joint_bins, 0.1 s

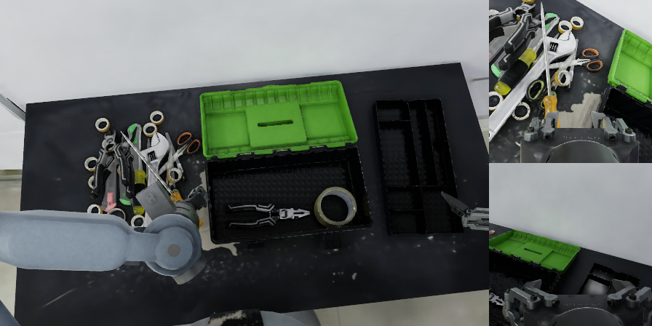R joints -129 51 108 123 51 -34 -50, 302 -440 285, 74 33 -59, 40 -92 -1, 103. L joints 152 51 -95 -132 -143 -42 -72, 367 85 99, 46 -2 -89, 41 -88 23, 51. Camera 145 -18 1014, 30 -3 -95, -11 -99 0

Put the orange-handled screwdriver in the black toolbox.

128 128 128 128 128 128 128 255 130 126 127 127 125 124 124 123
